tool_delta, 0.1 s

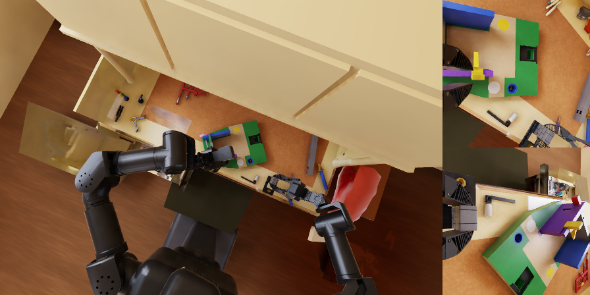R 257 1055 -39, -64 71 30, 41 -2 91, 32. L 19 966 65, 48 87 10, 23 -1 -97, 18. Camera 1126, 0 99 12, 100 0 0

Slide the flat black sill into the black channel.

R508507496495500504468 L500500500500500500501
